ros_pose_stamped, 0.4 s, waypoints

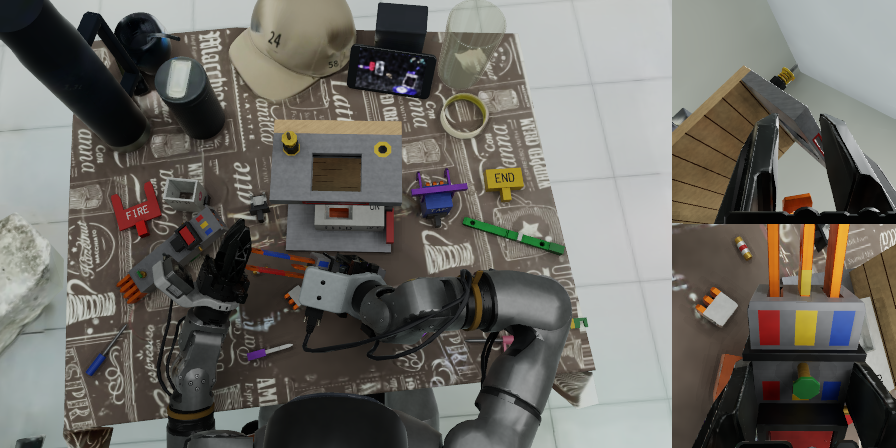R 240 18 120, 45 43 -78, 89 -27 37, 44. L 278 139 220, 80 -38 47, -60 -39 70, 22. Camera 103 1 873, 27 2 -96, 1 -100 -2
right_pose: {position: {x: 0.2403, y: 0.0177, z: 0.1200}, orientation: {x: -0.724, y: -0.605, z: -0.330, w: 0.022}}
right_gripper: {position: 0.0441}
left_pose: {position: {x: 0.2780, y: 0.1386, z: 0.2198}, orientation: {x: 0.500, y: 0.118, z: 0.669, w: 0.537}}
left_gripper: {position: 0.0223}

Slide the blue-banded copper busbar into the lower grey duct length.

right_pose: {position: {x: 0.2403, y: 0.0178, z: 0.1201}, orientation: {x: -0.724, y: -0.605, z: -0.330, w: 0.022}}
right_gripper: {position: 0.0000}
left_pose: {position: {x: 0.2775, y: 0.1347, z: 0.2170}, orientation: {x: 0.498, y: 0.120, z: 0.669, w: 0.539}}
left_gripper: {position: 0.0000}
